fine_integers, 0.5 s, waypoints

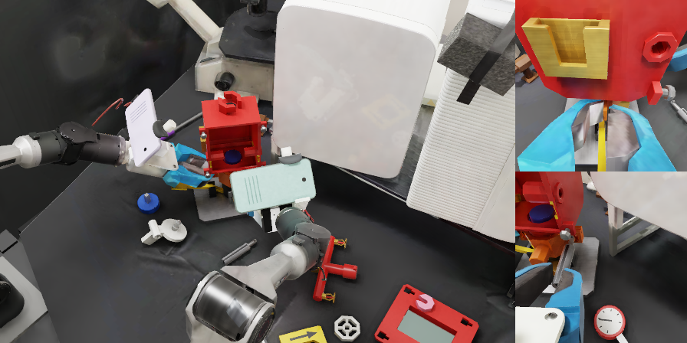R 449 -72 102, 57 63 -53, 74 -67 -1, 14. L 447 57 95, 62 -60 -50, -70 -72 0, 10. Camera -191 -482 1119, 53 34 -78, 54 -84 0
44916,-7169,10235,-22323,-9861,-12413,1362,44706,5699,9485,22610,-9195,13050,955

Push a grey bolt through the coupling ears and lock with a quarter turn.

45436,-7133,9823,-22524,-9933,-12360,0,44712,5698,9482,22598,-9186,13037,0
